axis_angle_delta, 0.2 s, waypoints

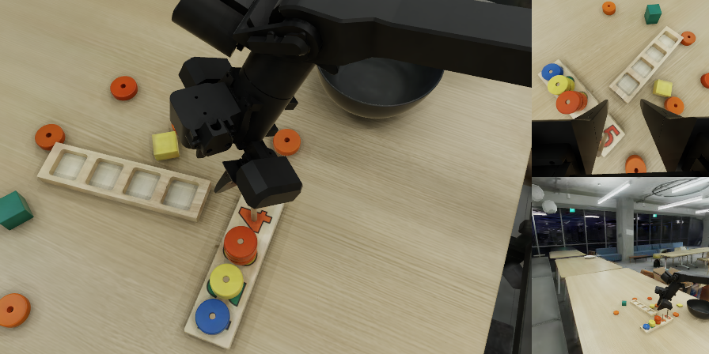R 542 -120 62, 44 27 -86, 53 -85 1, 47. Camera 456 129 549, 4 -44 -89, -100 -9 -1

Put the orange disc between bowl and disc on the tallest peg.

position: 0.6 -1.5 0.0; rotation: 0.20 -0.50 -0.84 0.8; gripper: 4.8
